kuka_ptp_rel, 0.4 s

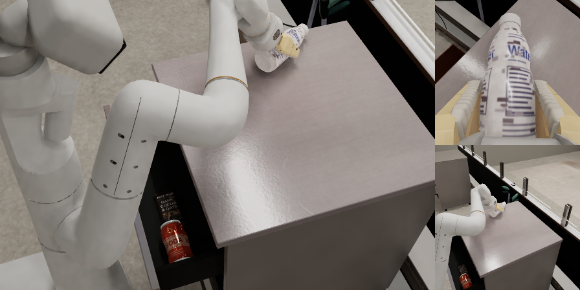R joints 22 21 45 71 -48 71 34, 676 187 29, 59 17 -79, 52 -83 21, 68. Camera 111 -797 1018, 22 58 -78, 93 -36 0

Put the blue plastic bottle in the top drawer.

PTP_REL {A1 0.50, A2 -0.91, A3 -0.19, A4 -1.39, A5 0.94, A6 1.68, A7 -1.04}
GRIP(58.6)
